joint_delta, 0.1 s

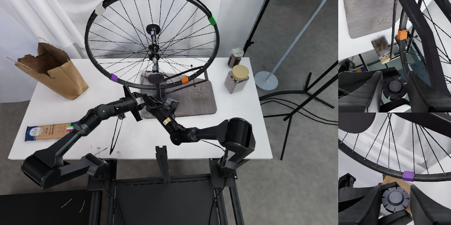R joints 69 93 -39 39 -59 33, 258 52 287, 80 60 6, 36 -40 -84, 31. L joints -34 64 -44 -48 22 -93, 259 68 282, 56 -67 -49, 82 34 47, 28. Camera -192 -48 1021, 46 1 -89, -2 -100 -2

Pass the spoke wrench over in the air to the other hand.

R501503499500498501515 L499498500501501500472
